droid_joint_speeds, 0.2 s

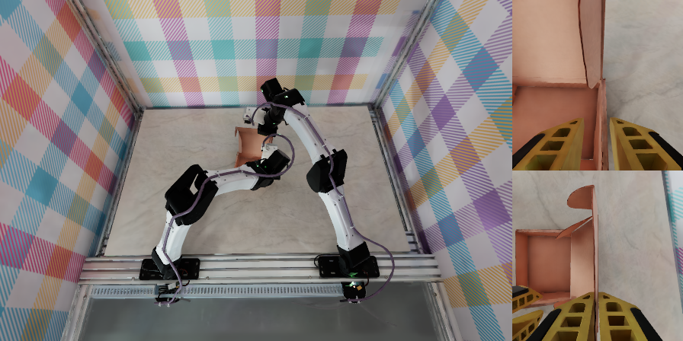R joints 28 143 154 -77 -12 -54, 479 -18 169, 24 37 -89, 97 -15 20, 1. L joints -51 120 81 -14 -29 -34, 384 -44 65, 70 -9 -71, -13 -99 0, 24. Camera -162 0 963, 50 0 -86, -1 -100 -1

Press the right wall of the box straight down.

[0.00, 0.00, 0.00, 0.00, 0.00, 0.00, 1.00, 0.00, 0.00, 0.00, 0.00, 0.00, 0.00, 0.74]
